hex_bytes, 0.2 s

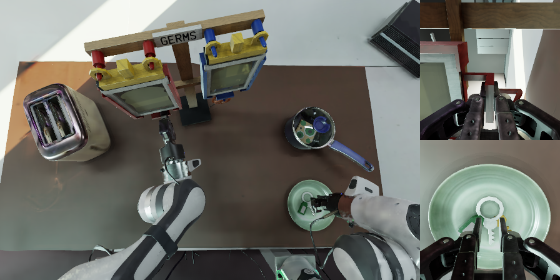R 420 687 -124, 0 100 -4, 95 2 30, 24. L -140 562 176, -23 -2 97, 0 100 2, 12. Camera 763, 2 99 15, 100 -2 0

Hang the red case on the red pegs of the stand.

800800800800800800BA47FF81F82C800800800FFF
